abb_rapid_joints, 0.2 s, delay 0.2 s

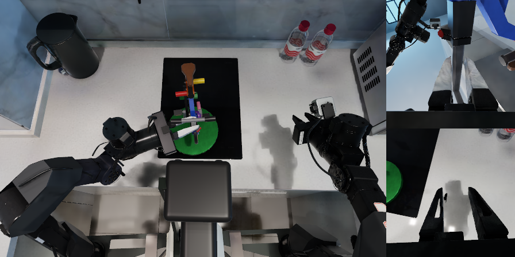R joints -8 64 -46 5 12 -9, 324 -330 245, 78 12 -62, 14 -99 0, 29. L joints -44 94 -43 -60 -32 -158, 298 -20 315, 29 -95 9, 94 30 19, 12. Camera 74 -20 929, 32 0 -95, -4 -100 -1
T_ROB_R: MoveAbsJ [-8.0,63.8,-45.8,5.0,12.3,-8.9], vmax, fine, tool0;
T_ROB_R: g_MoveTo 28.6;
T_ROB_L: MoveAbsJ [-43.6,93.9,-43.2,-60.1,-31.7,-158.3], vmax, fine, tool0;
T_ROB_L: g_MoveTo 12.0;

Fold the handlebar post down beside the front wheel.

T_ROB_R: g_MoveTo 29.0;
T_ROB_L: MoveAbsJ [-46.3,94.6,-41.5,-63.0,-29.2,-140.7], vmax, fine, tool0;
T_ROB_L: g_MoveTo 9.4;
